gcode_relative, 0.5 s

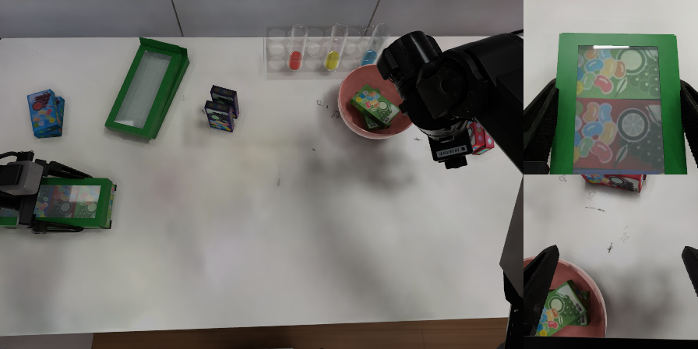R 416 -294 120, 23 -56 -80, -97 -15 -18, 98. L 326 328 40, -6 -79 -62, -100 4 5, 86. Camera 183 14 622, 30 -1 -95, -2 -100 0

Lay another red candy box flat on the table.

T1 G91 G1 X23.6 Y-53.5 Z-18.0 A-5.0 B-7.0 C-13.4 S97.8
T2 G91 G1 X-0.5 Y-0.3 Z-1.5 A-0.5 B0.2 C0.3 S80.3
